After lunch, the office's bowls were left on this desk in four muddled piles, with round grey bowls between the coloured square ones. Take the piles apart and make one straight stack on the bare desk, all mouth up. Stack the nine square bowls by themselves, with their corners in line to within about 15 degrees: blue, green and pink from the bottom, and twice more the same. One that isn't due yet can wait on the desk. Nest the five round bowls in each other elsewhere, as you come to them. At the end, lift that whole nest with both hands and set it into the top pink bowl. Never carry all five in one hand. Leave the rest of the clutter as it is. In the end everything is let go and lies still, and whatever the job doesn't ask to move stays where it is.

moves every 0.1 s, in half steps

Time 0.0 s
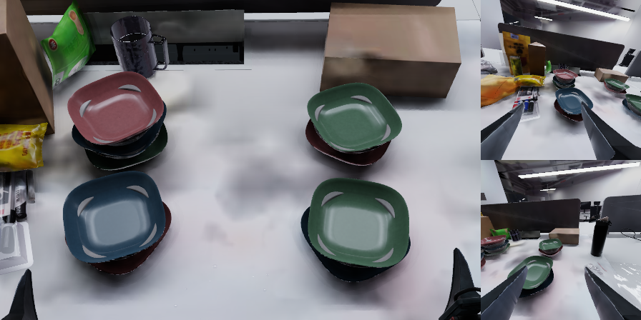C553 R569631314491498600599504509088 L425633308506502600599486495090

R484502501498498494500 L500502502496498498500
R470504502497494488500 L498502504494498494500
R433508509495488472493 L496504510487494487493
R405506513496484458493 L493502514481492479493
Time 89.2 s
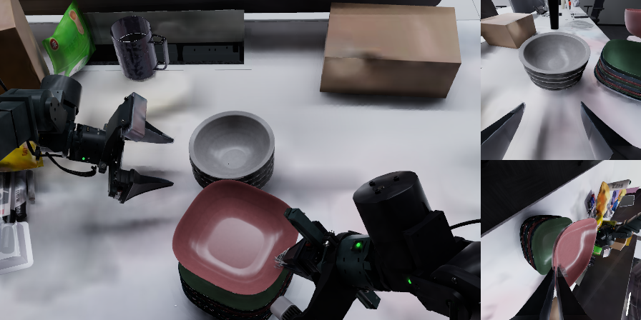C553 R508641317434568534440426532004 L467662369590543507508500400087

hold
hold
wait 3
R498512502
R496522504
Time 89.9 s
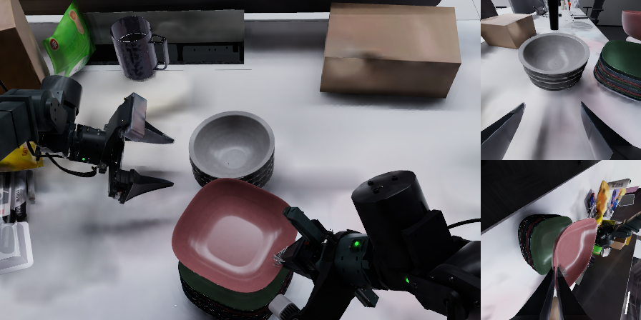C553 R507642318434567534441426532004 L467662369590543506507499400087

R494542506500498498496
R494552506
R496546504
R498532502
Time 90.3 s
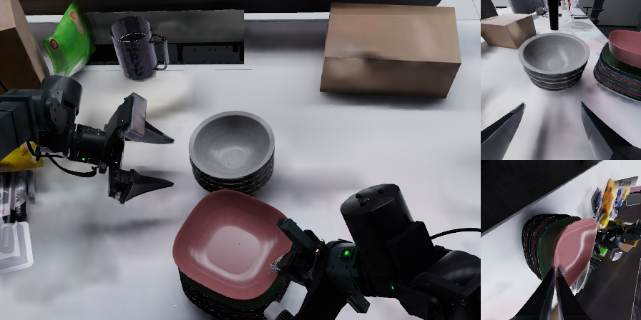C553 R506650319435568534440427532004 L467662369590543506507499400087

R500514498502498500524
R502506496500498498524
R506500494500498498530
R510498491500500498515
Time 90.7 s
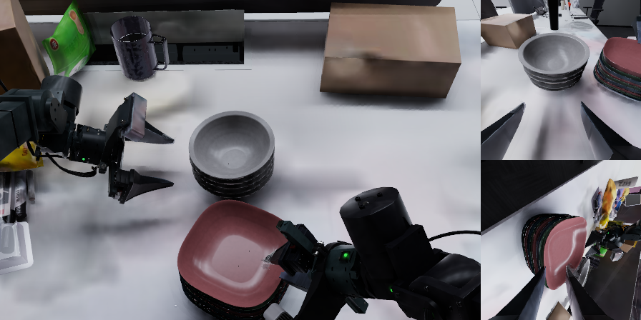C553 R506651319434567534440426531036 L467662369590543506507499400087

R515494489498500498508
R519498487
R515504489
R508506490
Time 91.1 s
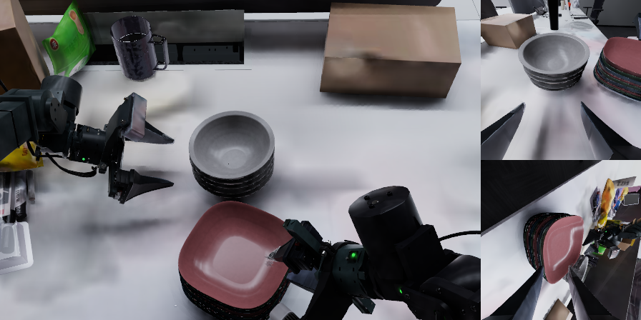C553 R508649318435567535440426531040 L467662369590543506507499400087

R504508490
R504508490
R504508490
R504508492
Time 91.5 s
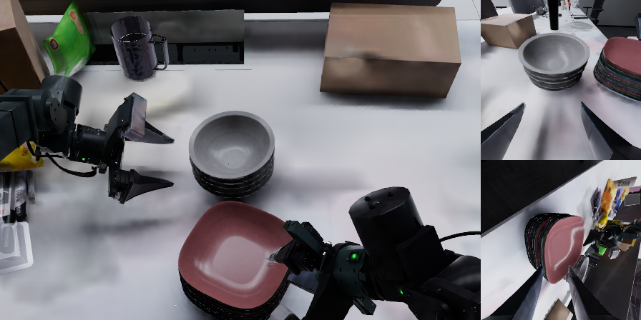C553 R508649318435568534440427531040 L467662369590543506507499400087

R502506492
R502504496
hold
hold
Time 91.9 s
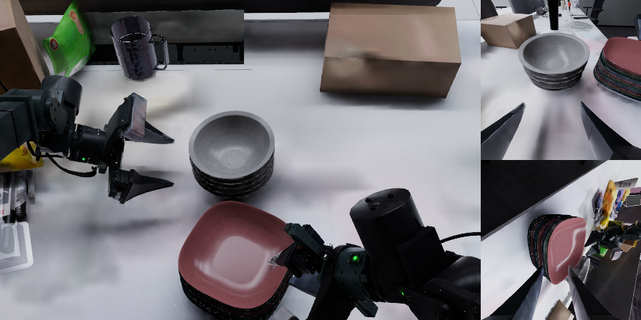C553 R509650317435568533439427531040 L467662369590543506507499400087

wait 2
R502486498
R506470496
R508454500
R508450504498500502500
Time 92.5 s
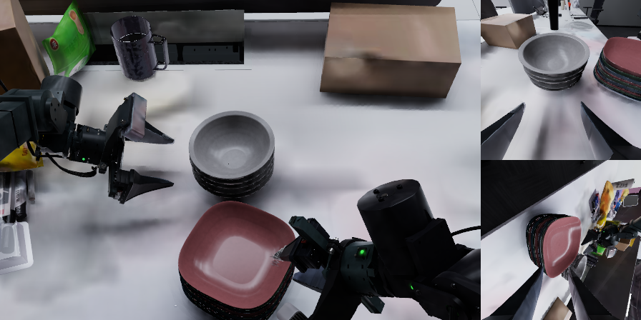C553 R510644317435568533439427532040 L467662369590543506507499400087

R509470526482506507506
R508490548467510512506
R510502587443518523515
R508502611424524530512
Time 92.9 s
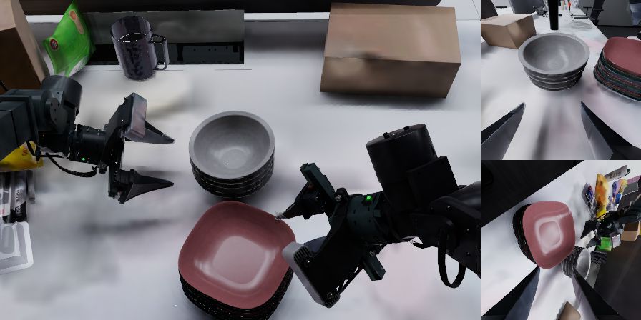C553 R512642331431569522450432554053 L467662369590542506507499400087

R512500627412528536518
R510500625406528539512
R510500621406528539518
R510498615408528537512
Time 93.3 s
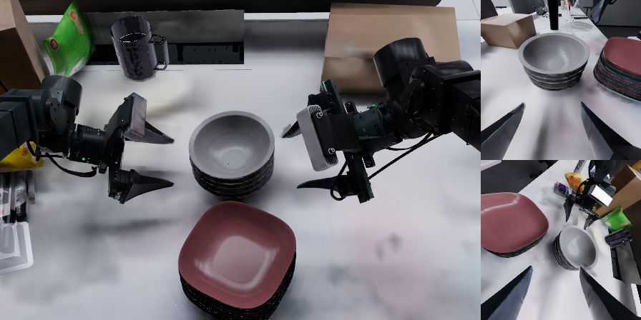C553 R515643359418558502477463590076 L467662369590542506507499400087

R507520592418524532513
R504542574428520528508
R502574544451512520506
R499590520467508512500
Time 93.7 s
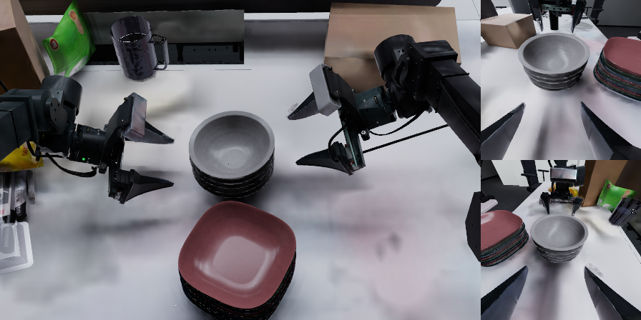C553 R517654373411544493491497600087 L467662369590542506507499400087

R496570508484504507500
R496546508494502506500
R496516504
hold
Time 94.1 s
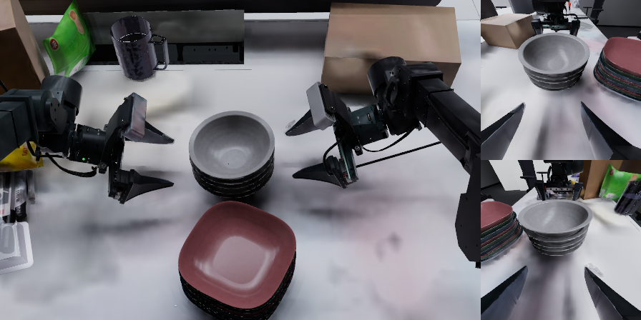C553 R516663374410543493492501600087 L467662369590542506507499400087

R498496498
R498496498
hold
hold
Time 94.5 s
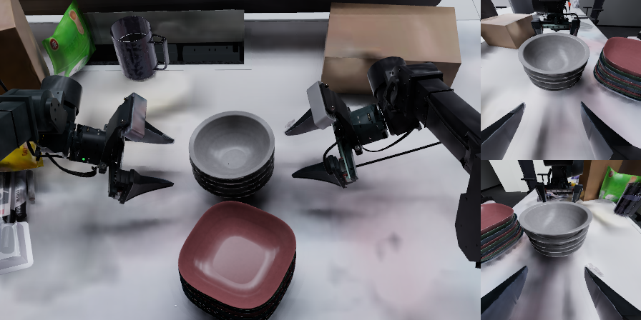C553 R516662374409542492492501600087 L467662369590542506507499400087

hold
hold
R492512498 L508510498
R486522497 L518520499
R474530499 L532530502
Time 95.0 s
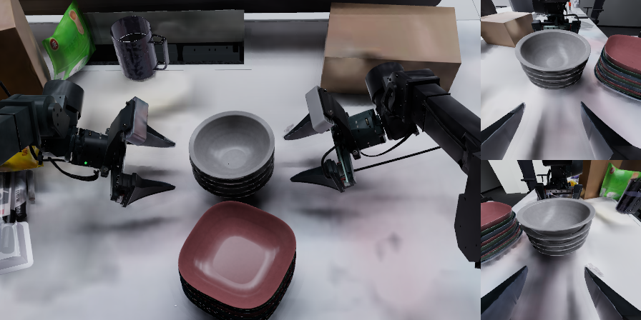C553 R515665373409541492493503600087 L468665368590542507508499400087

R462534500 L546536502
R458526500504500500493 L546530504502500502494
R462514502504500498493 L538518508502498504494
R474498505504500498490 L526502509502498504489
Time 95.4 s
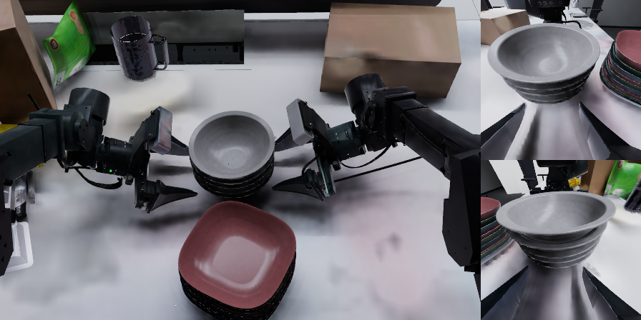C553 R508670372409540491492503600081 L476669368591542505506499400083

R482486505504502498494 L520496509500496504492
R492476506504502498495 L512482507502498504493
R496464508 L504468508
R500458506 L500458508
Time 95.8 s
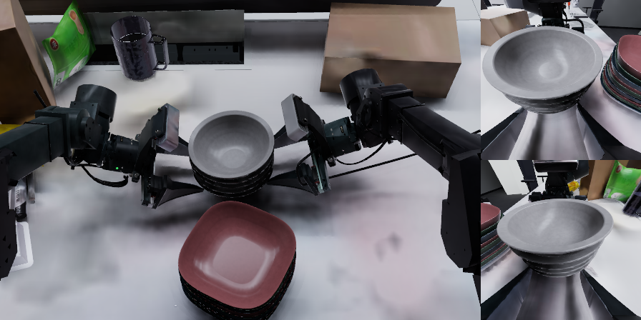C553 R506667372409540492492503600074 L478667368590542505507498400074

R500458504 L498454508
R500470504 L500468506
R500482504 L500480504
R500490502 L500488504
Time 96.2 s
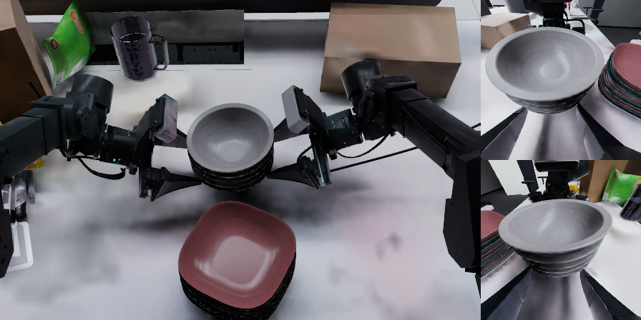C553 R506663372409540492492503600074 L478663369590543506507498400074

R500492504 L500490504
R500492504 L500490504
R500494502 L500488504
R500494502 L502490504
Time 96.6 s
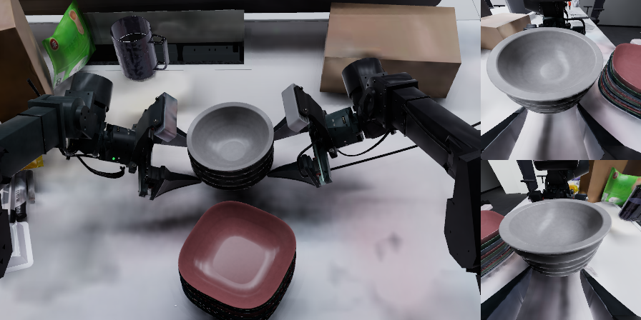C553 R506662373409541492493502600074 L478663369590543506507499400074

L502494502
hold
hold
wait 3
R498486498 L500486498
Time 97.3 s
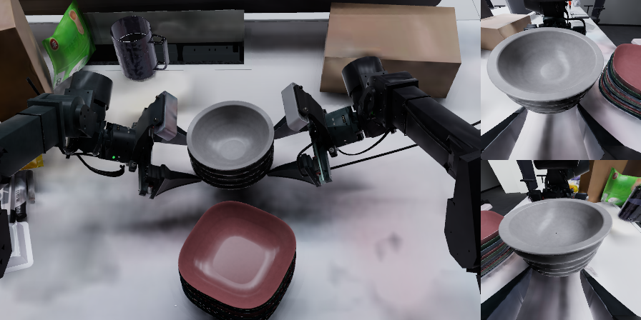C553 R506662373409541493493502600074 L478662369590544507508500400074

R498472496 L500472498
R498444494 L500446492
R499426490 L500428490
R499420476 L501424476
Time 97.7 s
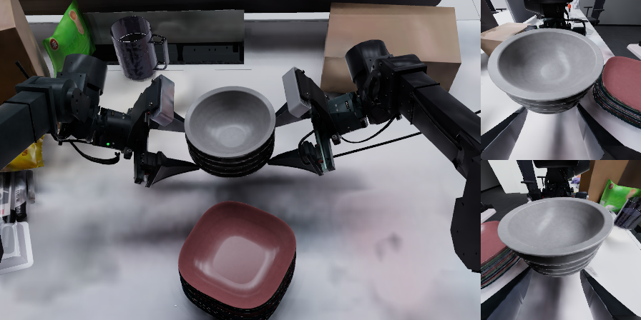C553 R506651372409541493493500600074 L478651368590543507508501400074

R500426464 L502428464
R501444446 L503446446
R501460434 L503462434
R502478426 L504482426
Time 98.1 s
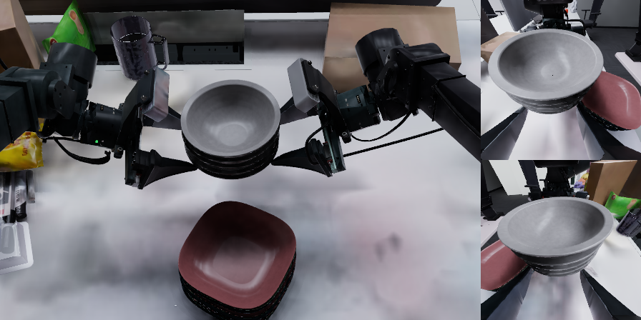C553 R507641361409542492493502600074 L479640357590543506507500400074

R500488426 L504492424
R500498424 L504502424
R500502426 L504504426
R500502426 L504504426
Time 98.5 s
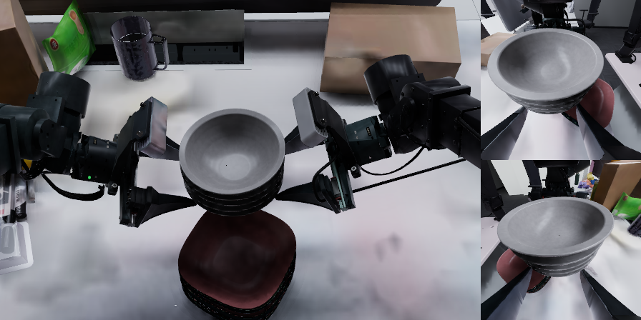C553 R507640345409542492493502600074 L480639342590544506507500400074

R500502424 L504504424
R502504424 L504508424
R502508426 L504512426
R501526444 L503528444
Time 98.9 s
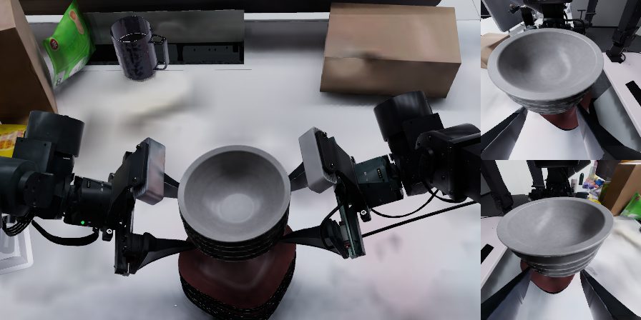C553 R508640332409542492492502600074 L480640328590543507507500400074

R500542460 L502544460
R499552480 L501554482
R498548494 L500552494
R498538504 L500540504
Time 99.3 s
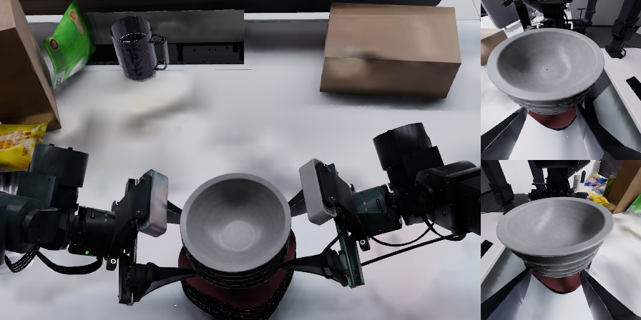C553 R508648326409541493492501600074 L481648323590543507507501400074

R498534502 L500536504
R498520502 L500522502
R498512502 L500514502
R498508500 L500510500
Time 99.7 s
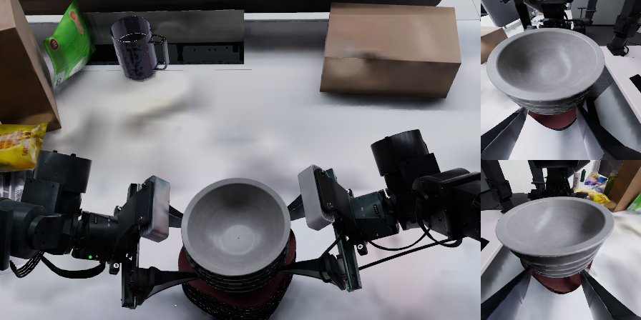C553 R508650326409541493493500600074 L481650323590543507507502400074

R498508500 L500510500
R498508500 L500510500
R500508500 L500510500
R500504498 L500508498
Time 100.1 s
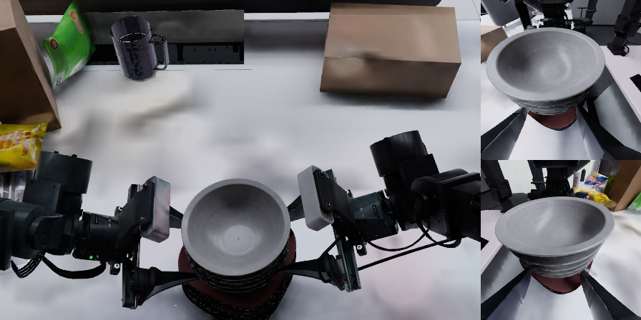C553 R508651327409541493493501600074 L481651323590543507508501400074

R500502498 L500504498
hold
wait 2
R508500500498500500506 L492500500498500498506
R516500501498500500506 L484500499498500498506
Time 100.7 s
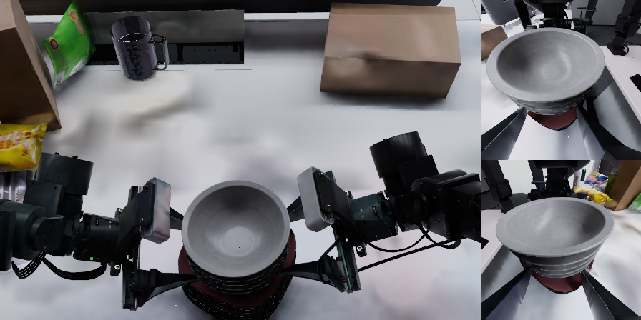C553 R508651326409542493493501600076 L481651323590543507508500400075

R522498501498500500511 L478500497498500498511
R526496501500500500508 L474498497500500500509
R538488502500498500506 L462488496500500500507
R550478501 L450478494
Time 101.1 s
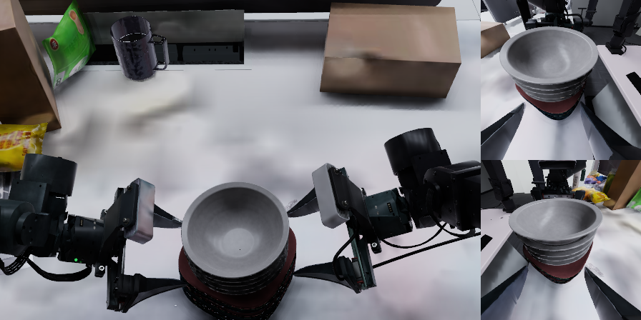C553 R514650327409542493493501600087 L475651323590543507508499400086

R568466501 L432462493
R578462498 L422456488
R564468495 L437462487
R545478490 L459472486
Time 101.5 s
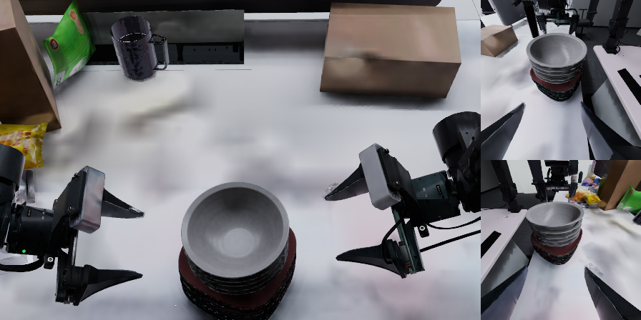C553 R526644329409542494494500600087 L463645323590543508510499400087

R521490489 L483484489
R508494492 L492492492
R502498494 L498496496
R502498496 L498496498
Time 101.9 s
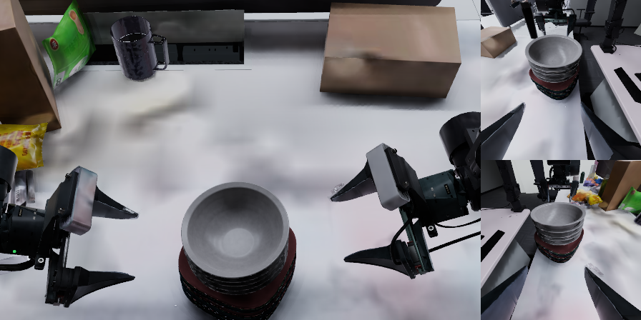C553 R528643328409542492492500600087 L461643322590543507508500400087

R502498496 L498496498
R502498496 L498498498
hold
hold
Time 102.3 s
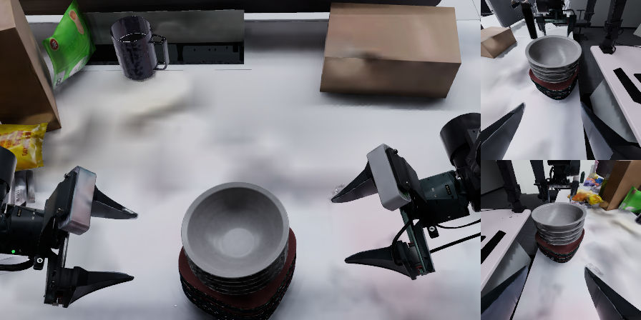C553 R528643328409541492492501600087 L461643321590543507507500400087

hold
hold
hold
hold
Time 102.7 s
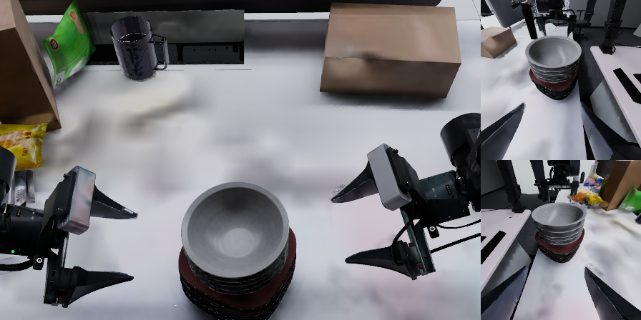C553 R528643328409541492492501600087 L461643321590543507507499400087

hold
hold
hold
hold
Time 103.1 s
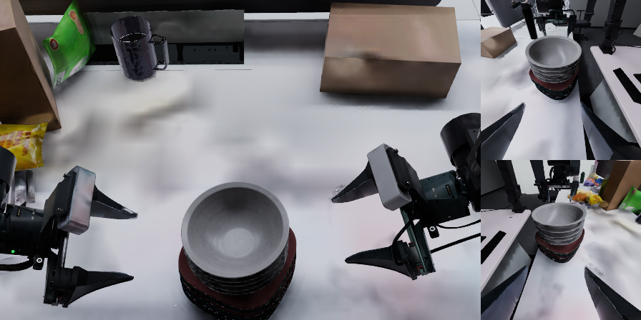C553 R528643328409541492492501600087 L461643321590543507507499400087

hold
hold
hold
hold
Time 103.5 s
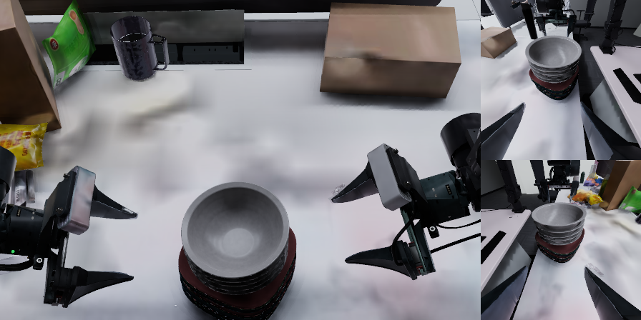C553 R528643328409541492492501600087 L461643321590543507507499400087

done
